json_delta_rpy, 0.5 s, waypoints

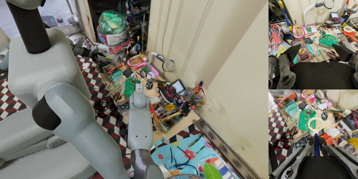R 386 -18 175, 33 55 -77, 85 -53 -1, 14. L 295 338 270, 78 -21 -59, -26 -97 1, 101. Camera 92 -487 955, 30 54 -79, 88 -47 1

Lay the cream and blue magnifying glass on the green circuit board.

{"right": {"position": {"x": 21.2, "y": 118.0, "z": -30.7}, "rotation": {"roll": -0.2, "pitch": 0.1, "yaw": 10.0}, "grip": 0.00}}
